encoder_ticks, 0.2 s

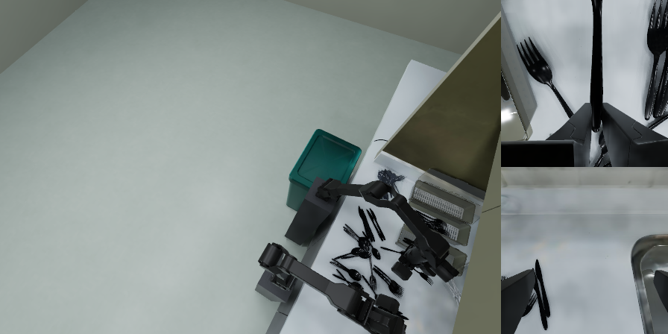R joints -1 70 75 -44 0 0, 353 -229 282, 78 -1 -63, -1 -100 0, 85. L joints -20 119 107 -73 -3 -6, 395 88 99, 8 3 -100, -25 -97 -5, 5. Camera -63 -363 1263, -23 37 -90, 85 52 0
2041,2841,2896,1548,2050,2044,85,1817,3407,3262,1214,2009,1981,5

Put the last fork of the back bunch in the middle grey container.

2041,2841,2896,1548,2050,2044,85,1909,3378,3254,1202,1976,2006,2
